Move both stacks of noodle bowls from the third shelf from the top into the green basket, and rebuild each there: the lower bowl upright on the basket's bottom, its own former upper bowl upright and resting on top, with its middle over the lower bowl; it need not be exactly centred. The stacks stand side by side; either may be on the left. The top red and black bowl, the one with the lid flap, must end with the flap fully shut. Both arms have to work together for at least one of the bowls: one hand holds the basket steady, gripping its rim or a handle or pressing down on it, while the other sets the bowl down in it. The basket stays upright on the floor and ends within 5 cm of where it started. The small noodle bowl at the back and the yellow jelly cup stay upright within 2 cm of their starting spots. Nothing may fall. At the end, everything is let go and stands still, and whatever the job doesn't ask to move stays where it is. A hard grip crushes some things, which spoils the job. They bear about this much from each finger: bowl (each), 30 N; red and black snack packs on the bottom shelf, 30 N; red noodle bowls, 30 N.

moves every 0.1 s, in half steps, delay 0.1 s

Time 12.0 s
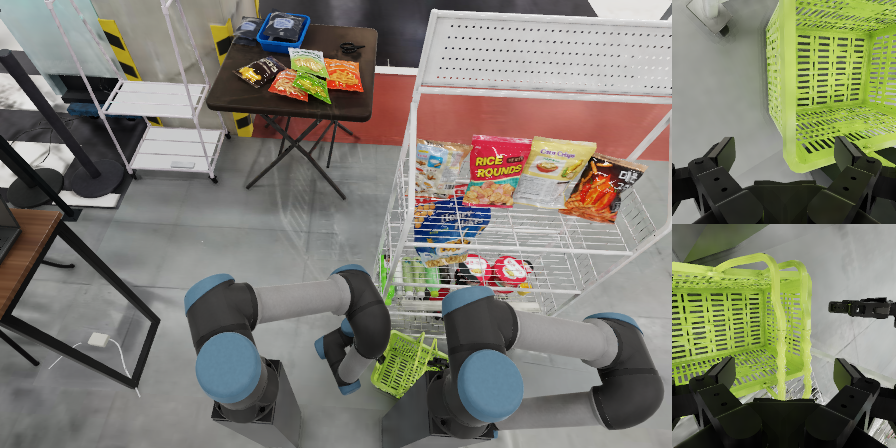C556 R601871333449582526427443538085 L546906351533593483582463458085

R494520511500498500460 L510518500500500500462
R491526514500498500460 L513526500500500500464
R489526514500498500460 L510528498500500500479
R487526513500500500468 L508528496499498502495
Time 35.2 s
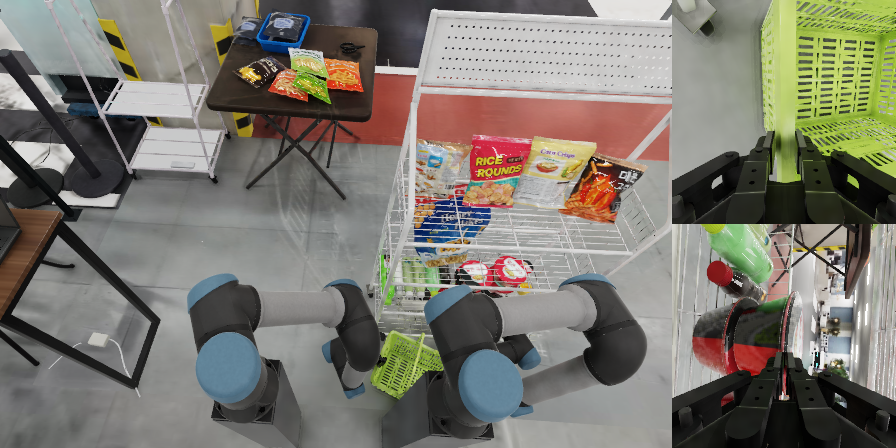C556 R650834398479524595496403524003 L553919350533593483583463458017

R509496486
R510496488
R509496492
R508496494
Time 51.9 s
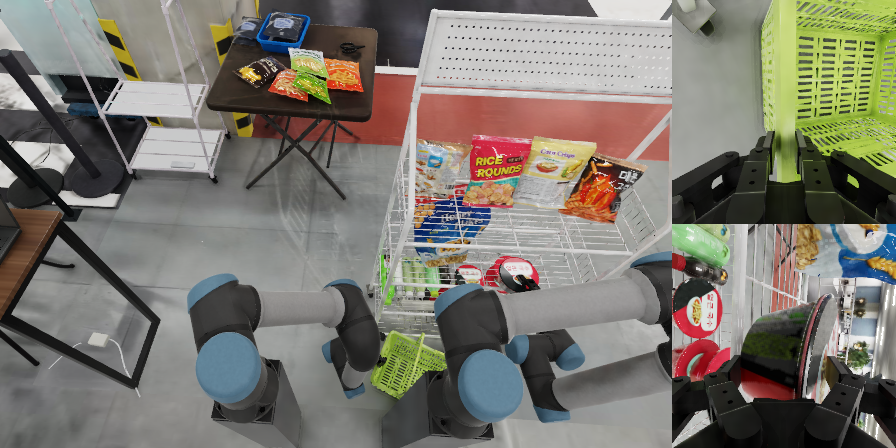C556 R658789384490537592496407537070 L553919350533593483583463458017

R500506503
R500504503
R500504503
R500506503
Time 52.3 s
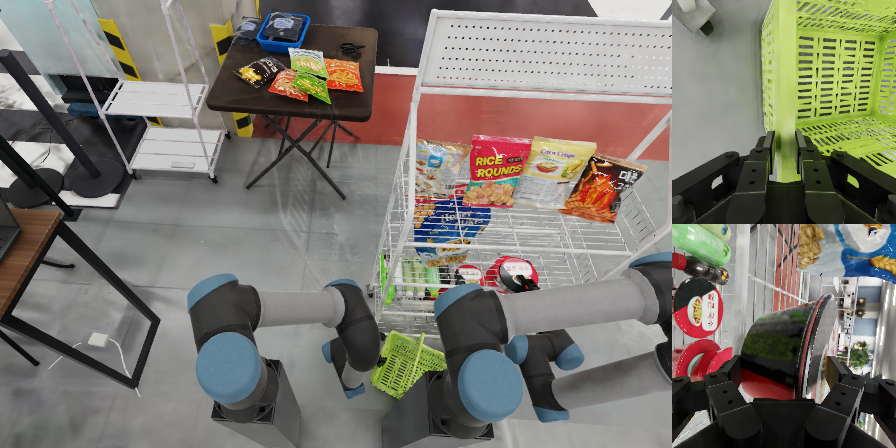C556 R659790384491537592496407537070 L553919350533593483583463458017

R499506502
R499506502
R499506502
R499504502
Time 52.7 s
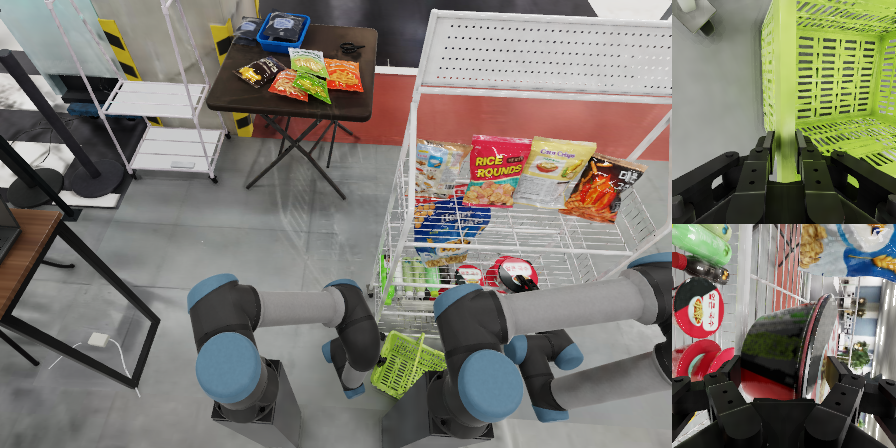C556 R658791384491537592496407537070 L553919350533593483583463458017

R499504502
R499504502
R500506503
R500506503
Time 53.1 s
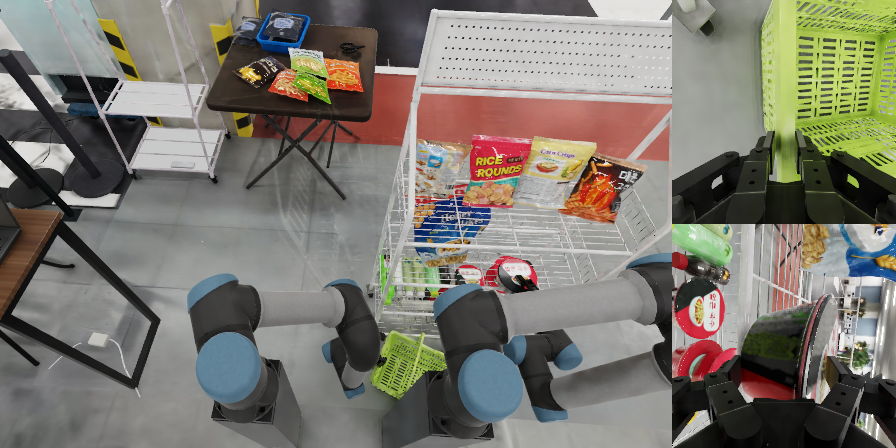C556 R658792385491537592496407537070 L553919350533593483583463458017

R500506503
R499506502
R499504502
R499504502
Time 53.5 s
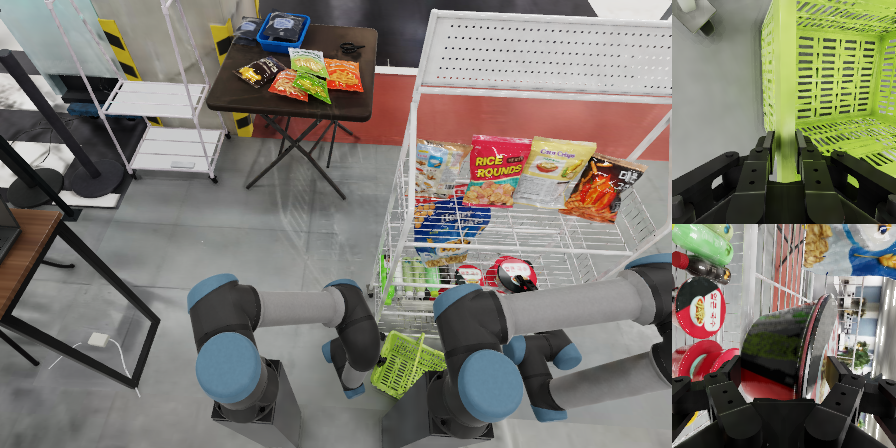C556 R658793385491537592496407537070 L553919350533593483583463458017

R499504502
R499506502
R499506502
R499506502
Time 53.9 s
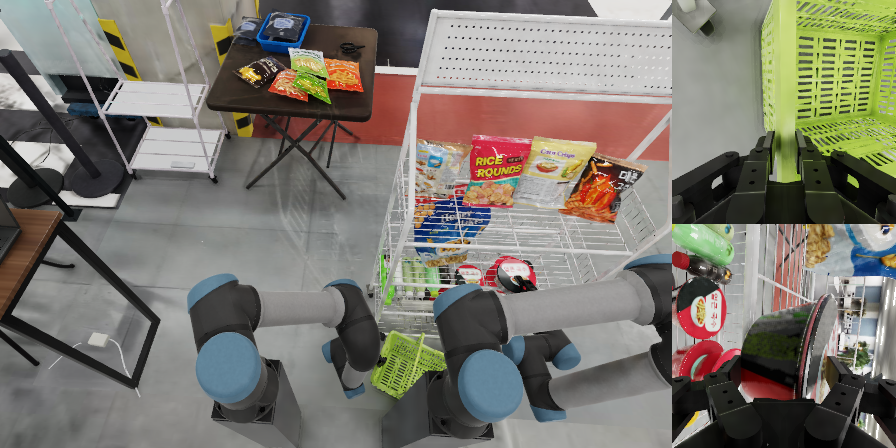C556 R658794385491537592496407537070 L553919350533593483583463458017

R500506500
R500504500
hold
hold
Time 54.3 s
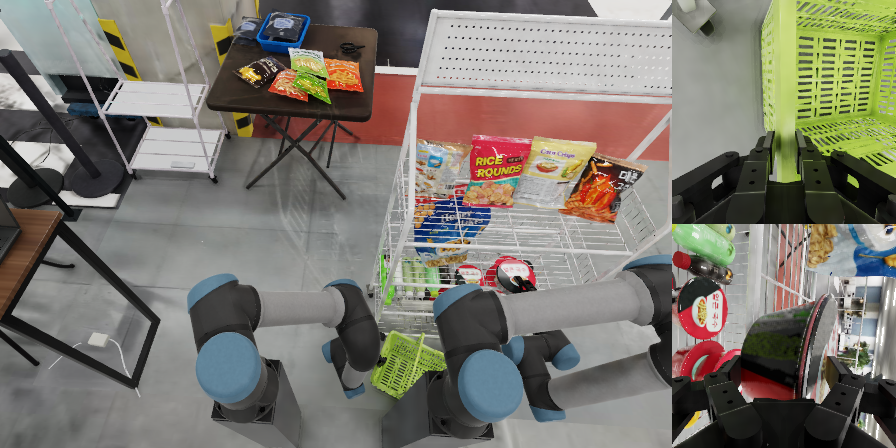C556 R658794385490537592496407537070 L553919350533593483583463458017

hold
R500500500500500500514
R498498499500500500506
R498498499500500500515
R500500500500500500510
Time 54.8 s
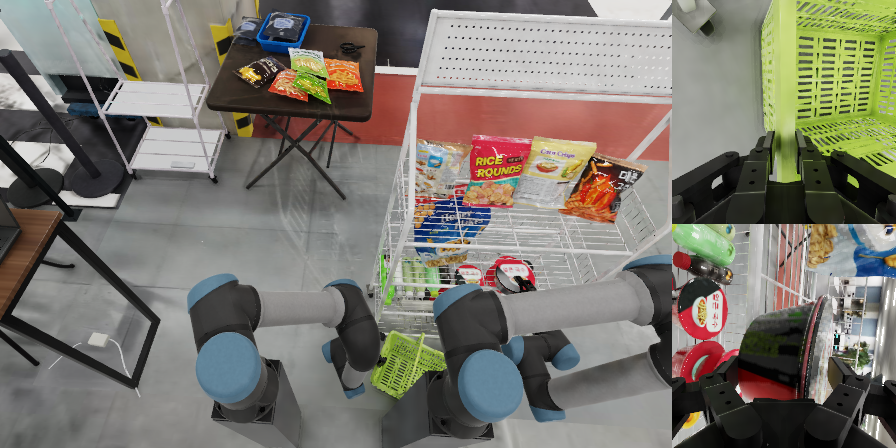C556 R658794385490537592496407537078 L553919350533593483583463458017

R503500500500500500507
hold
hold
hold
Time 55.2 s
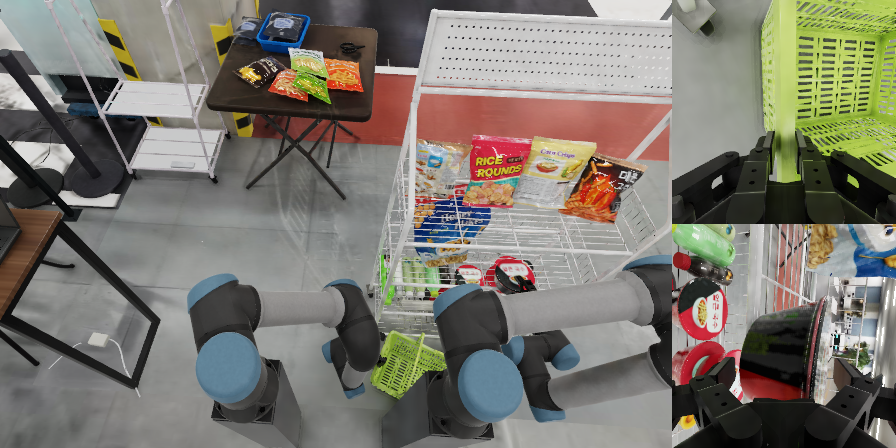C556 R658794385490537592496407537085 L553919350533593483583463458017

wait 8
R500496490
R502490481
R503486474
R503486477
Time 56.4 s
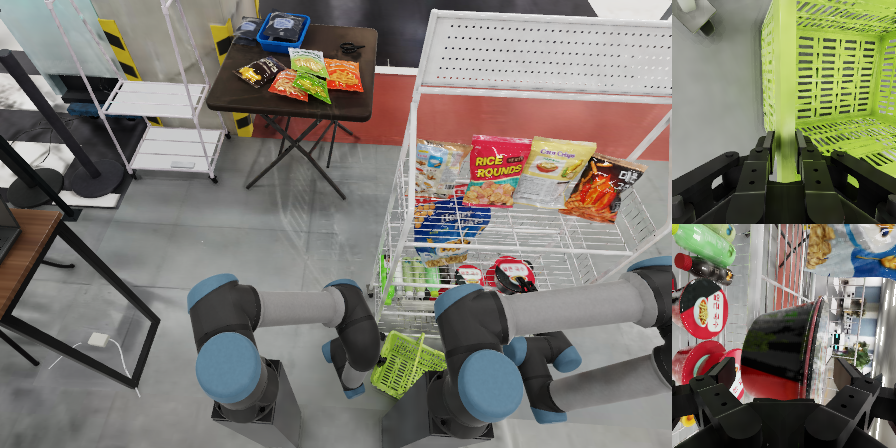C556 R658793383490537592496407537085 L553919350533593483583463458017

R502488476
R502486476
R504480464
R506472455
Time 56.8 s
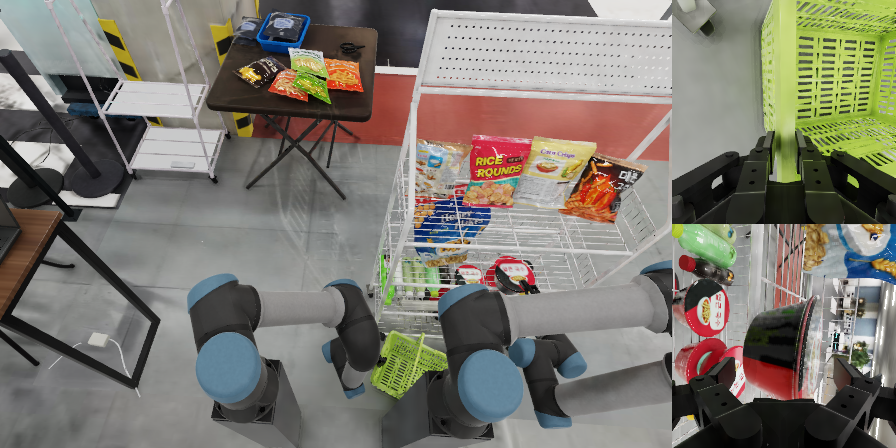C556 R659790378490537592496407537085 L553919350533593483583463458017

R505468450
R505468453
R504482470
R501494486
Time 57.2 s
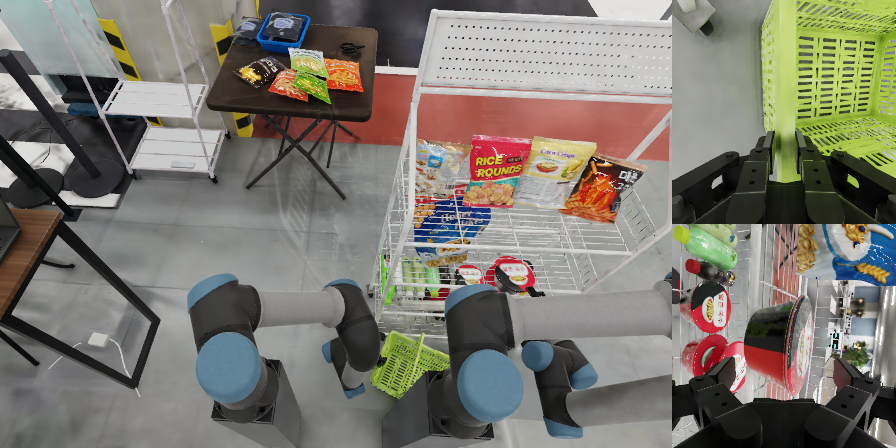C556 R660784369490537592496407537085 L553919350533593483583463458017

hold
hold
hold
R515558469491500498500
R534664409476500498500
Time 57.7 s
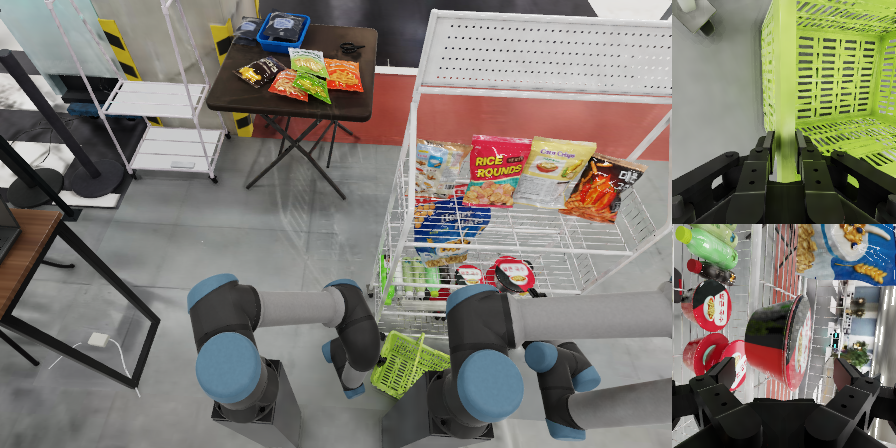C556 R660785369490537592496407537085 L553919350533593483583463458017

R537708383468500497500
R518640422480500499500
R501544477494500501500
hold
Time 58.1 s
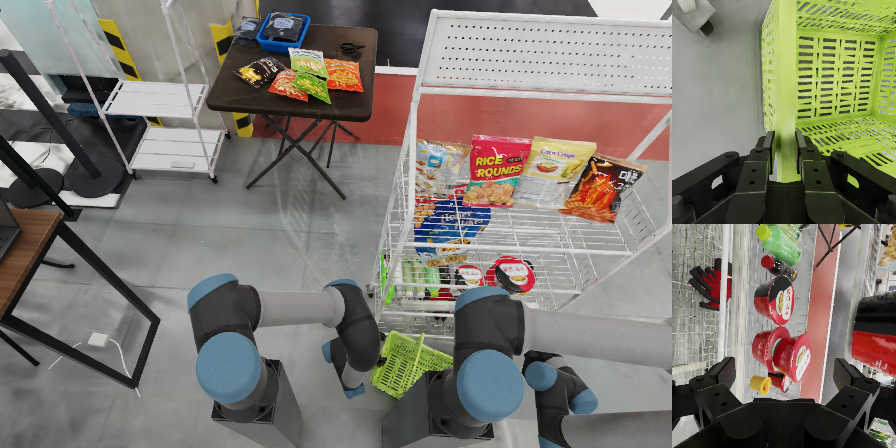C556 R665812354491550586495413550085 L553919350533593483583463458017

hold
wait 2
R503518513
R509562546503500500500
R502618592508498499500
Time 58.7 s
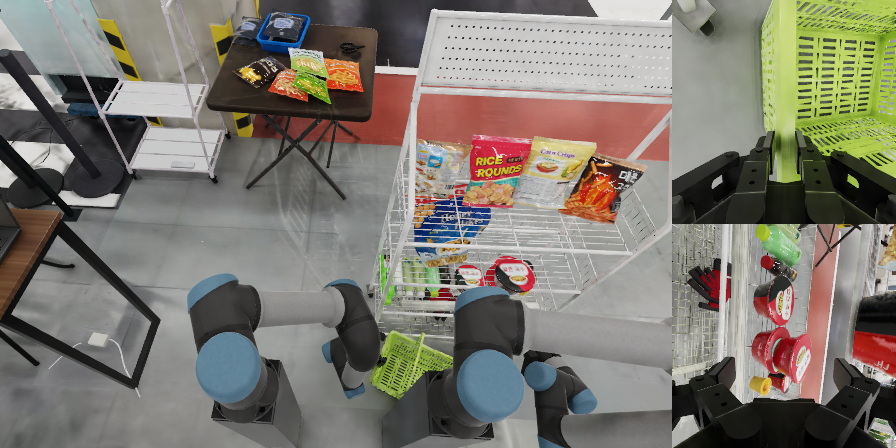C556 R666814355491550586495413550085 L553919350533593483583463458017

R474656629513496500500
R437662640516494503500
R415638622517492504500
R424592583513492503500
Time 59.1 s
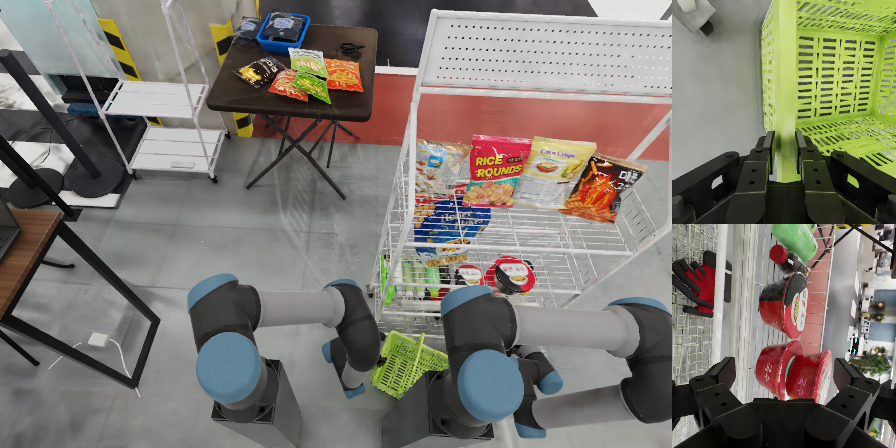C556 R660840376489543590494410543085 L553919350533593483583463458017

R458542538506496502500
R487510510
hold
hold
